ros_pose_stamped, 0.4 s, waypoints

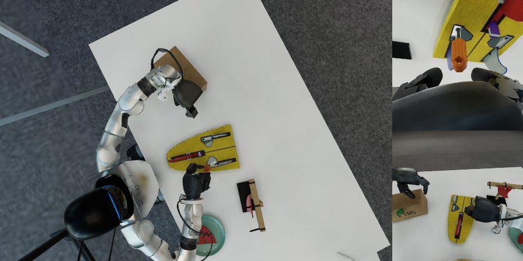R 281 -64 128, 64 7 -76, -8 100 3, 40, tips -25 57 122, -25 111 123, -53 48 55. L 300 192 207, -41 -24 -88, 31 -94 12, 38, tips 26 58 122, 30 113 119, 58 47 55. Camera 298 64 1049, 2 4 -100, 92 -40 0
right_pose: {position: {x: 0.2814, y: -0.0636, z: 0.1283}, orientation: {x: -0.034, y: 0.938, z: 0.026, w: 0.343}}
right_gripper: {position: 0.0395}
right_thumb: {thumb_x: -0.0246, thumb_y: 0.0574, thumb_z: 0.1225}
right_index: {index_x: -0.0247, index_y: 0.1106, index_z: 0.1231}
right_middle: {middle_x: -0.0534, middle_y: 0.0476, middle_z: 0.0549}
left_pose: {position: {x: 0.3003, y: 0.1916, z: 0.2066}, orientation: {x: 0.959, y: 0.141, z: -0.229, w: 0.094}}
left_gripper: {position: 0.0378}
left_thumb: {thumb_x: 0.0260, thumb_y: 0.0583, thumb_z: 0.1218}
left_index: {index_x: 0.0302, index_y: 0.1129, index_z: 0.1190}
left_middle: {middle_x: 0.0580, middle_y: 0.0470, middle_z: 0.0554}

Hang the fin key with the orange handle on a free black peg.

right_pose: {position: {x: 0.2650, y: -0.0614, z: 0.1170}, orientation: {x: -0.067, y: 0.905, z: 0.030, w: 0.419}}
right_gripper: {position: 0.0463}
right_thumb: {thumb_x: -0.0245, thumb_y: 0.0577, thumb_z: 0.1224}
right_index: {index_x: -0.0247, index_y: 0.1103, index_z: 0.1231}
right_middle: {middle_x: -0.0534, middle_y: 0.0476, middle_z: 0.0548}
left_pose: {position: {x: 0.3003, y: 0.1915, z: 0.2067}, orientation: {x: 0.959, y: 0.141, z: -0.229, w: 0.094}}
left_gripper: {position: 0.0351}
left_thumb: {thumb_x: 0.0261, thumb_y: 0.0582, thumb_z: 0.1218}
left_index: {index_x: 0.0301, index_y: 0.1125, index_z: 0.1190}
